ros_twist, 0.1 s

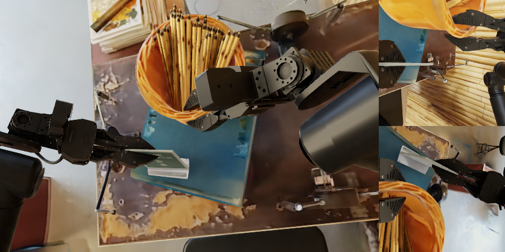R 463 41 332, 6 71 -70, 99 5 14, 23. L 401 152 295, -25 -81 -53, -97 18 17, 4. Camera 298 -46 870, 25 17 -95, -13 -97 -21

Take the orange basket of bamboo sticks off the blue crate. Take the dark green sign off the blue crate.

right_twist: {linear: {x: 0.000, y: 0.000, z: 0.000}, angular: {x: 0.00, y: 0.03, z: 0.02}}
right_gripper: {position: 0.000}
left_twist: {linear: {x: 0.000, y: 0.000, z: 0.000}, angular: {x: 0.00, y: 0.00, z: 0.00}}
left_gripper: {position: 0.000}
